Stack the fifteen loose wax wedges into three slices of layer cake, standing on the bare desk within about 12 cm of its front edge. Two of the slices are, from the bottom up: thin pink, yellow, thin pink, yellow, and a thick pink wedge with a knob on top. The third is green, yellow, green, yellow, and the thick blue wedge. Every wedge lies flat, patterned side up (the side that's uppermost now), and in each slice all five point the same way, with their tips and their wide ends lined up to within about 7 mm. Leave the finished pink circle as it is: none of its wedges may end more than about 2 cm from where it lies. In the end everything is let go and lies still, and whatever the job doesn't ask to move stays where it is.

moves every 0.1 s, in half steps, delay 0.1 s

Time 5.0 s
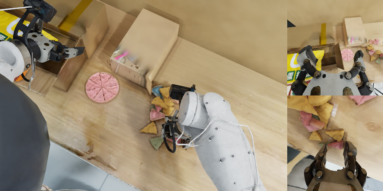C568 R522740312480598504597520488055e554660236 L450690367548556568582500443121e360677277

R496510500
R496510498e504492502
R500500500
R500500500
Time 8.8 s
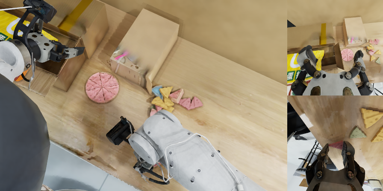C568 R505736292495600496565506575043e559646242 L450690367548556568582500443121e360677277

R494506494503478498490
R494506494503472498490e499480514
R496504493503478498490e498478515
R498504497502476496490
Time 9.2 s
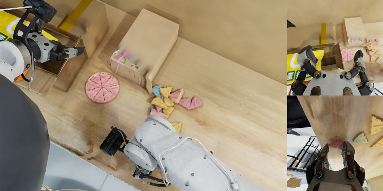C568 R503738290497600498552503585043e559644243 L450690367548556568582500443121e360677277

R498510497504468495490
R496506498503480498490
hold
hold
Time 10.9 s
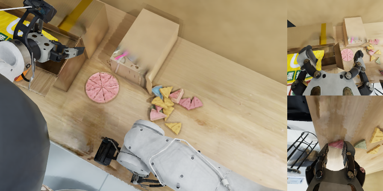C568 R501740289501600499537501593049e556643247 L450690367548556568582500443121e360677277

R504500502
hold
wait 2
R501488502
R501474502
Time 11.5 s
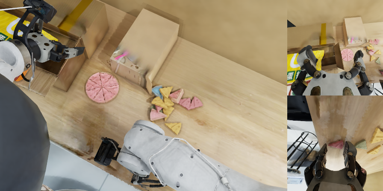C568 R501740289501600499537501593054e556642248 L450690367548556568582500443121e360677277

R516468526501494497486
R532468548500488496486
R538472554501488495491
R539478556502488496500
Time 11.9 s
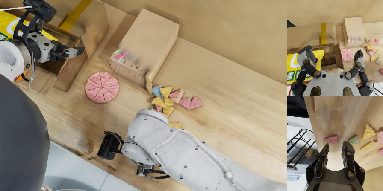C568 R505735294503600498531501595041e556638249 L450690367548556568582500443121e360677277

R543482558501488497500
R544484560500490496500
R542484561500488496500
R542486561501486497500
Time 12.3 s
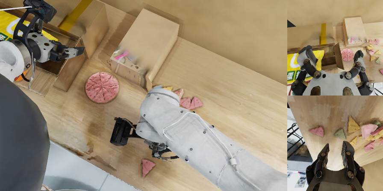C568 R514732305505600498522501598040e555635252 L450690367548556568582500443121e360677277

R542488561502488496500
R543490558501488495500
R542490561501484495500
R543490558501486495500
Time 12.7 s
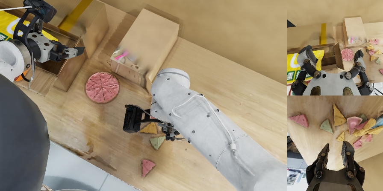C568 R522730316508600498511501599040e552633256 L450690367548556568582500443121e360677277

R543492558501484495500
R542496561501480495500
R540498558501480495500
R533504546501480495500e446446547
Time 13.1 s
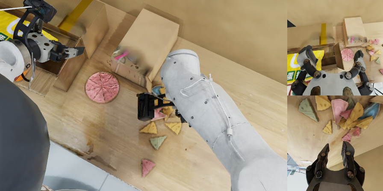C568 R530729328511599500497500600040e546632260 L450690367548556568582500443121e360677277

R541498541500480488500
R540498534500484488500
R527502526502488492500
R518502517501490495500
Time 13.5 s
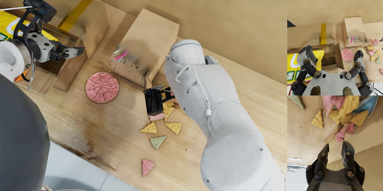C568 R535729335515599502484500599040e537626267 L450690367548556568582500443121e360677277

R511504514501490497500
R509508511501488497500e475492513
R509510511501488497500e473490514
R514504512500488493500
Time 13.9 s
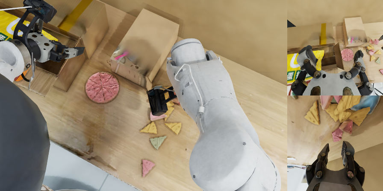C568 R537731338515599504477500597040e534625269 L450690367548556568582500443121e360677277

R514502512501488495500
R508506509501488497500
R505506504501494497500e484498508
R499504503e485496507
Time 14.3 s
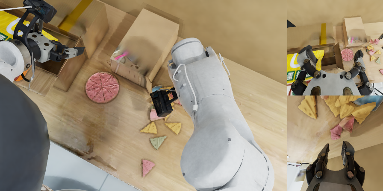C568 R539731340518598506469500595040e531625270 L450690367548556568582500443121e360677277

hold
hold
hold
R499504503
R499510503
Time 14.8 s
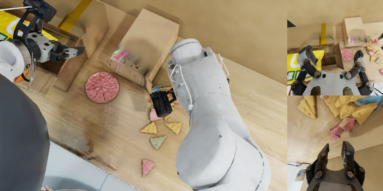C568 R540732340518598506469500595040e530625271 L450690367548556568582500443121e360677277

R500516500
R499518498
R499518498e483506506
R500516500e481506507
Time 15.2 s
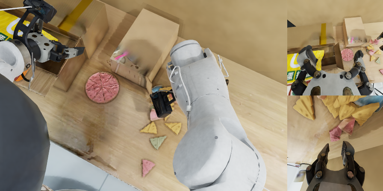C568 R539734341518598506469500595040e529627271 L450690367548556568582500443121e360677277

R507514500
R505516501
R501514497
R499514498
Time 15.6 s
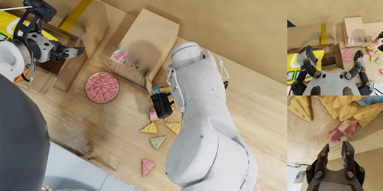C568 R540737341518598506469500595040e526629272 L450690367548556568582500443121e360677277

R503514501
R502516499
R502514499
R500514500
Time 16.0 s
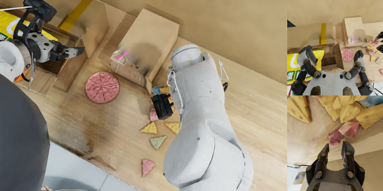C568 R540739341518598506469500595040e525631272 L450690367548556568582500443121e360677277

R500510500500500500480e486506504
R499506498500500500480e489498505
R504500500501498497487
R503500501500500500491
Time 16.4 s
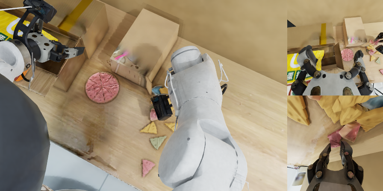C568 R540740341518598506469500595030e523633272 L450690367548556568582500443121e360677277

R499502498500500500491
R502502499499500498492
hold
hold
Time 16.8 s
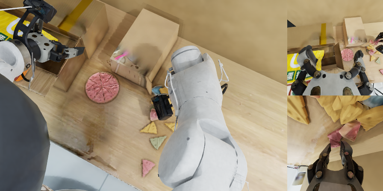C568 R541740341518598506469500595030e523632272 L450690367548556568582500443121e360677277

hold
hold
R499474498
R499446498
R495444477503516501490
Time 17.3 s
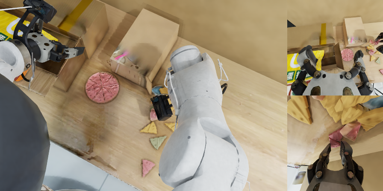C568 R540738340519598506469501595030e524630272 L450690367548556568582500443121e360677277

R489462448503534501490
R485484456499522503490
R484490458498516501490
R483494442500526500490
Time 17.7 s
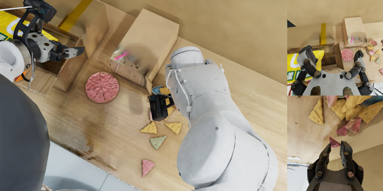C568 R539732333520598504485499599029e530618271 L450690367548556568582500443121e360677277

R483498438498524501490
R485498437498526501490
R483498433501532502490
R485498448498522501490
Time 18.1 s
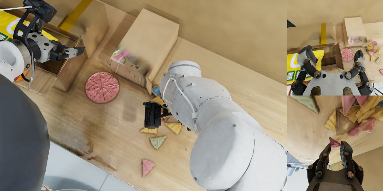C568 R536732321520598500505499600029e534611269 L450690367548556568582500443121e360677277

R487500447498522501490
R484502439500532500490
R489502451498522501490
R486502454498524501490
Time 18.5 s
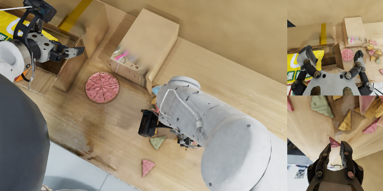C568 R533732309519598496524500597029e537608266 L450690367548556568582500443121e360677277

R484504444500536500490
R481506434498538501490
R482506436498538501490e536504478
R484506444500540500490e538510477
